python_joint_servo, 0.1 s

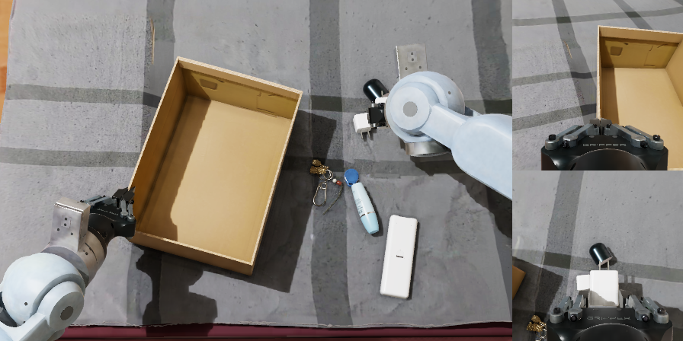R joints 20 51 -69 86 132 -33 55, 599 -184 92, 36 -3 -93, 7 -100 5, 40. L joints 57 -24 0 -120 -75 29 -26, 468 235 107, 67 -23 -70, -29 -96 3, 3. Camera 115 40 1234, 32 0 -95, -1 -100 0
right.servo_j([0.354, 0.882, -1.206, 1.501, 2.307, -0.578, 0.964])
right.gripper.move(0.040)
left.servo_j([1.003, -0.417, 0.008, -2.095, -1.302, 0.511, -0.461])
left.gripper.move(0.003)

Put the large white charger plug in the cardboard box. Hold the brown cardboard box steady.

right.servo_j([0.385, 0.888, -1.244, 1.506, 2.326, -0.560, 0.953])
right.gripper.move(0.026)
left.servo_j([0.968, -0.394, 0.055, -2.095, -1.324, 0.485, -0.468])
left.gripper.move(0.000)
